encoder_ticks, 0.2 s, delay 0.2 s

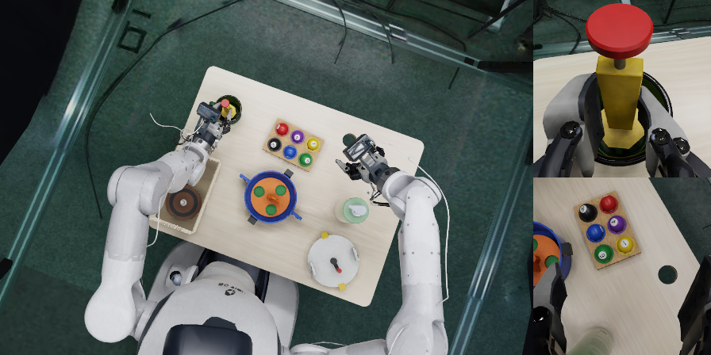R joints -137 56 119 -76 28 -41 22, 571 -168 324, 37 67 -65, 87 -50 -1, 87. L joints 172 80 -99 -86 -70 3 56, 609 223 108, 94 -17 -29, -17 -99 2, 25. Camera 334 -13 1535, 8 3 -100, 34 -94 0
495,2680,3402,1179,2364,1576,2295,87,4004,2960,916,1072,1256,2083,2691,25

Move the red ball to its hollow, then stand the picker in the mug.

495,2680,3402,1179,2364,1576,2295,88,4006,2960,915,1076,1255,2080,2691,45
